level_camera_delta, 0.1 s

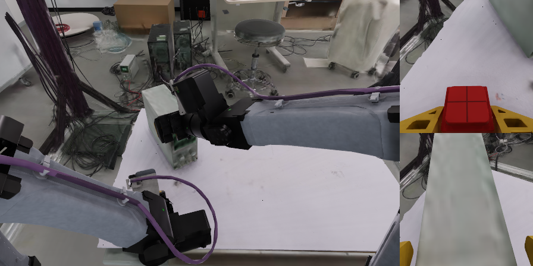R -47 390 443, -39 56 73, 89 1 46, 92. L -131 507 287, -30 49 82, 95 5 32, 33. Camera 552, 0 70 71, 100 0 0

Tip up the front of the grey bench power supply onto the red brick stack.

R495525501497496497501 L505487506518500500467
